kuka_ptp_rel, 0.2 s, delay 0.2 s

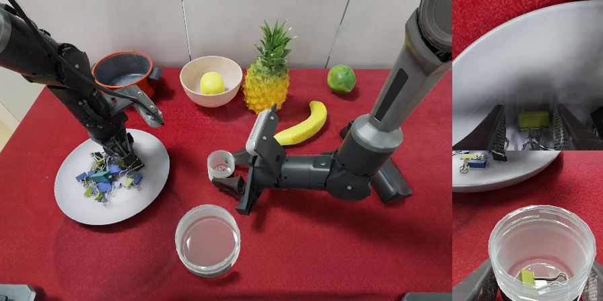R joints 29 131 -34 -41 -64 -3, 265 -8 26, 30 85 -44, 94 -33 -1, 51. L joints -15 112 -52 -6 27 39, 314 201 27, 11 -7 -99, -76 -65 -4, 29. Camera -2 -22 458, 59 2 -81, 2 -100 -1

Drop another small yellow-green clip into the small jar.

R: GRIP(46.9)
L: PTP_REL {A1 0.05, A2 -0.03, A3 0.13, A4 -0.05, A5 -0.09, A6 0.07}
L: GRIP(28.7)
